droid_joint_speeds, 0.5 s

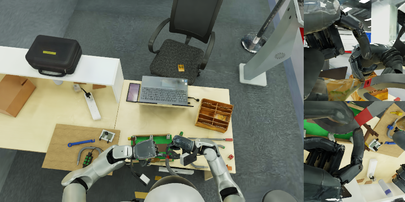R joints -37 -14 26 -98 16 53 -14, 305 -40 291, -48 69 -55, 57 71 41, 10, tips 29 115 122, 18 133 131, 2 107 74, -19 110 78, -39 109 74. L joints -42 23 -50 -112 -41 -10 -21, 279 -5 325, 6 -71 -70, -37 64 -68, 33, tips 55 -110 116, 59 -150 129, 28 -105 68, 7 -114 72, -12 -119 68. Camera 74 43 1320, 46 1 -89, 5 -100 1

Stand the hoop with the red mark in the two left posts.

[0.00, 0.00, 0.00, 0.00, 0.00, 0.00, 0.00, 1.00, 0.000, 0.000, 0.000, 0.000, 0.000, 0.000, 0.000, 0.000, 0.000, 0.000, 0.000, 0.000, 0.000, 0.000, 0.000, -0.03, 0.02, -0.05, 0.00, 0.03, 0.04, 0.03, 0.68, 0.000, 0.000, 0.000, 0.000, 0.000, 0.000, 0.000, 0.000, 0.000, 0.000, 0.000, 0.000, 0.000, 0.000, 0.000]
